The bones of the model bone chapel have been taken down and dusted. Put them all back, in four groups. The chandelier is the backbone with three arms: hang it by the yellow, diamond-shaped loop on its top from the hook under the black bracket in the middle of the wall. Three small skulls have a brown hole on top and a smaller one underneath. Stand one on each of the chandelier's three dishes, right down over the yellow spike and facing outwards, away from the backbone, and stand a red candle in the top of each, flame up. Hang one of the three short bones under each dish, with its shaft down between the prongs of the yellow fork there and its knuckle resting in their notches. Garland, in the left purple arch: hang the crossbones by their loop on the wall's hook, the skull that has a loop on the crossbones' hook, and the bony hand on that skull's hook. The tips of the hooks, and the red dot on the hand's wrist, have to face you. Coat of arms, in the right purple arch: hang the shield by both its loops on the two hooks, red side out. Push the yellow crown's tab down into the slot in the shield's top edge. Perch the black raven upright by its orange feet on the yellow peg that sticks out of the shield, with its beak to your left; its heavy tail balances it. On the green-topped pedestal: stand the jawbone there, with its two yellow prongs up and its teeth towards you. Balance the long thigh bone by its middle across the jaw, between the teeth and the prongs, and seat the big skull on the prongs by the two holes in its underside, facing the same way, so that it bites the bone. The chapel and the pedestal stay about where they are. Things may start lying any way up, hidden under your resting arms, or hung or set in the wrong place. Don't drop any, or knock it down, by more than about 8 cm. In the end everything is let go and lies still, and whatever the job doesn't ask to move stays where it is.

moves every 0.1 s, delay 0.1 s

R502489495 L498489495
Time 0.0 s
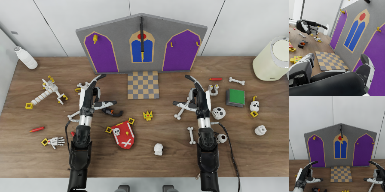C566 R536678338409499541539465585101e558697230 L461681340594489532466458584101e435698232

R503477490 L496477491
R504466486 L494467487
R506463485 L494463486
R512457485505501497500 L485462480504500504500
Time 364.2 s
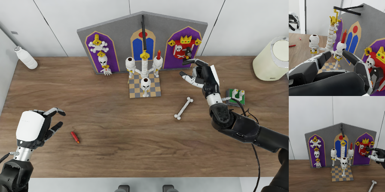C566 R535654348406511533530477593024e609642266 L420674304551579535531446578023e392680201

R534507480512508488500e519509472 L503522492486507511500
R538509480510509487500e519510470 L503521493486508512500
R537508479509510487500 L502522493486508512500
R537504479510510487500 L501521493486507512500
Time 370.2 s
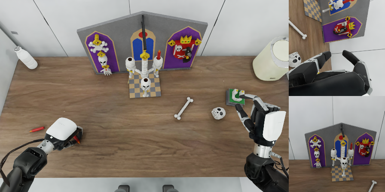C566 R578648313458537583511411545024e625650218 L423709293517596479562506578010e383671211

L498499501
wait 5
L501485501
L501471501
L514465508503502494496
L528463518506503487496
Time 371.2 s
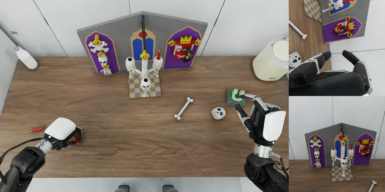C566 R578648313458537583511411545024e625650218 L425702292520595478562505578010e382671213

L536467520507503482496
L538468521507503481496
L537467520506502480496
L536466521505502480496
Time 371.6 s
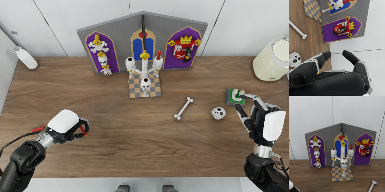C566 R578648313458537583511411545024e625650218 L439691298543589481564485575010e385674219

L534464521505502480496
L532463521505501479496
L529461520505500479496
L528460519504500479496
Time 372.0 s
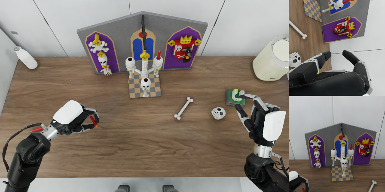C566 R578648313458537583511411545024e625650218 L451679305565574484558465573010e391679226

L526458519503500479496
L524458519502500479496
L521457520501499479496
L519457520500499479496
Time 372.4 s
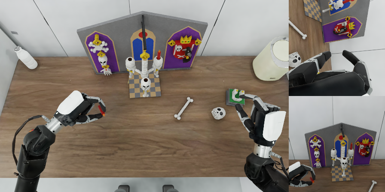C566 R578648313458537583511411545024e625650218 L460665311583553484546450573010e399683234

L516457521500498479496
L515457521499498479496
L513458522498498479496
L512459522497497480496
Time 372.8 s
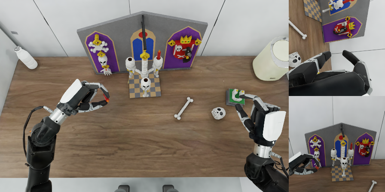C566 R578648313458537583511411545024e625650218 L465650319595528485529442577010e408685243

L509461524496497480496
L509462523495497480496
L508465526493496481496
L508466526492496482496
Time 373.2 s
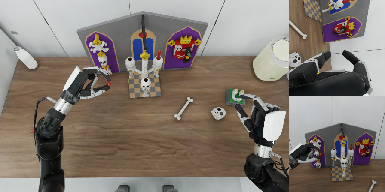C566 R578648313458537583511411545024e625650218 L469636328599497488508444583010e413683252

L507476528490496487496
L505484529489495491496
L507486529488495491496
L509485529488495491496
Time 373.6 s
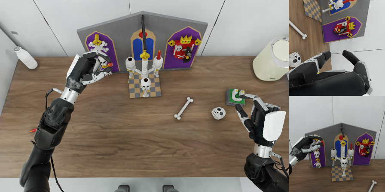C566 R578648313458537583511411545024e625650218 L470629338596474497492460591010e404672260

L511488529487495492496
L512490528486495492496
L513494526485495494496e500465527
L514496524484495496496e502464527
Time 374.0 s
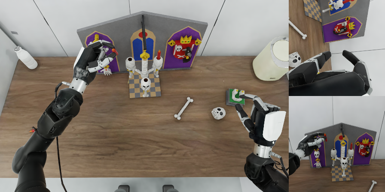C566 R578648313458537583511411545024e625650218 L474628349592461511482485597010e403661269

L515499521484495499496
L516500519484496500496
L517504515484496501496
L518506513483496503496
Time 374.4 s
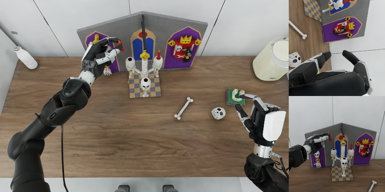C566 R578648313458537583511411545024e625650218 L478631357589464528474511596010e405650277

L516509508486497504496e509469518
L514509504491498505496
L510509502493498504496
L507510500496499502496
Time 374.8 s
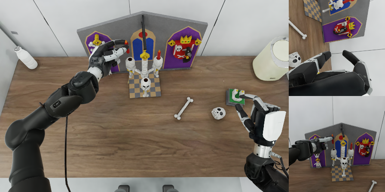C566 R578648313458537583511411545024e625650218 L483636360589474537469526591010e408642283

L505509499e496487502
L502509499e492484501
L501508499
L499505500
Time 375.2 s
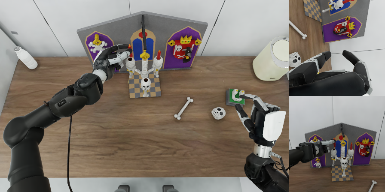C566 R578648313458537583511411545024e625650218 L484641359589475538469528591010e408640283

L501505499
L501506498e494487500
L501505498e494482501
L500502498
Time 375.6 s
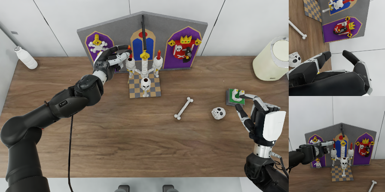C566 R578648313458537583511411545025e625650218 L484644359589475538469529591010e407638283

L501495499
L502495499
L502497499
L502498498
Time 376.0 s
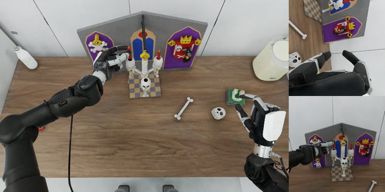C566 R578648313458537583511411545025e625650218 L484643360589475538469527591010e406635284

L501498499
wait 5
L500503499502500502496
L500506498504500505496
L500506498503500504496e498490501
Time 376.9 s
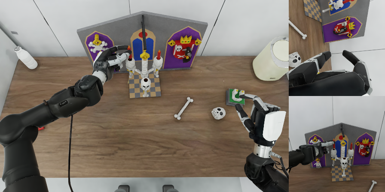C566 R578648313458537583511411545025e625650218 L484642359590476537469523592009e406635284

L500504499e498490501
L499502500
L500498500
hold
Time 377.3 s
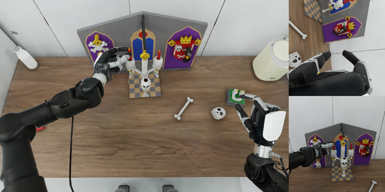C566 R578648313458537583511411545025e625650218 L484644359590478537468523592009e406633284

hold
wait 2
L499504501
L498507502
L499509502
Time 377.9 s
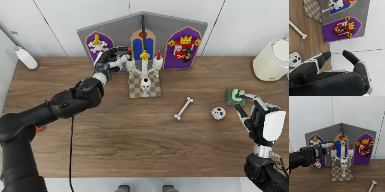C566 R578648313458537583511411545025e625650218 L484644359590477536469522592009e406633284

L499510501
L499511501e500498500
L500510500500500499496e500498501
L501511500
